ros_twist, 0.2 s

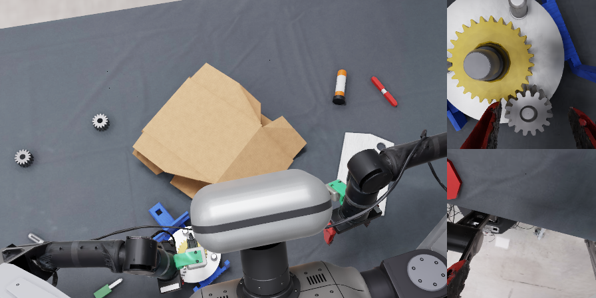R 154 -245 155, -29 5 -96, 21 -97 -11, 98. L 171 145 67, -2 -26 -97, -100 1 2, 51. Camera -26 80 1287, 36 -8 -93, -22 -98 0

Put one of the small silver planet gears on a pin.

right_twist: {linear: {x: 0.000, y: 0.000, z: 0.000}, angular: {x: 0.00, y: 0.00, z: 0.00}}
right_gripper: {position: 0.098}
left_twist: {linear: {x: 0.014, y: 0.020, z: 0.089}, angular: {x: -0.04, y: -0.03, z: 0.12}}
left_gripper: {position: 0.066}
